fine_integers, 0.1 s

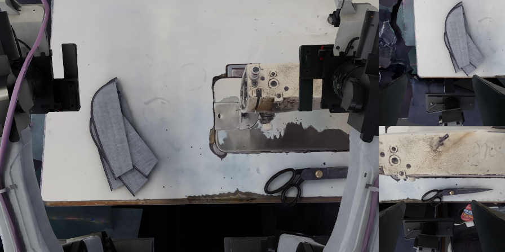R 276 -233 311, 48 -1 -88, 1 -100 1, 87. L 278 237 313, 48 0 -88, 1 -100 0, 87. Camera 45 3 1059, 23 0 -97, -1 -100 0
27567,-23306,31079,30337,284,7740,8700,27788,23716,31280,-30429,-193,-7785,8700

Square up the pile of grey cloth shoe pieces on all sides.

28057,-22416,31247,30462,183,7839,8700,27608,23836,30888,-30429,-193,-7785,8140
